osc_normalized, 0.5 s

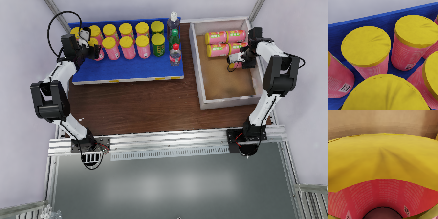R 418 -460 37, 24 -10 -96, 97 2 24, 75. L 497 362 153, 78 -27 -56, -34 -94 -1, 68. Camera -181 21 1031, 32 -1 -95, -6 -100 -1

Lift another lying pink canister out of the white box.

[-0.007, 0.001, 0.060, 0.007, 0.002, 0.000, -0.31, 0.004, -0.004, -0.001, 0.005, 0.001, 0.007, -0.79]
